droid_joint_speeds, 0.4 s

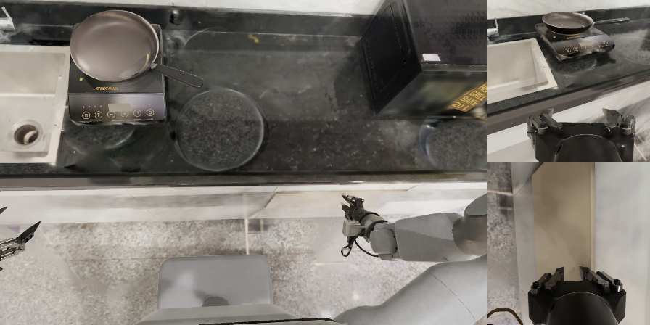R joints -123 -38 12 108 36 -5 31, 374 -453 -193, 56 0 -83, 83 0 56, 27. L joints 137 -51 -110 -123 -55 32 49, 290 443 92, 73 -32 -61, -38 -93 3, 88. Camera 152 2 846, 33 -10 -94, -4 -100 9

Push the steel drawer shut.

[0.30, -0.05, -0.35, 0.22, -0.05, 0.03, 0.10, 0.68, 0.00, 0.00, 0.00, 0.00, 0.00, 0.00, 0.00, 0.00]
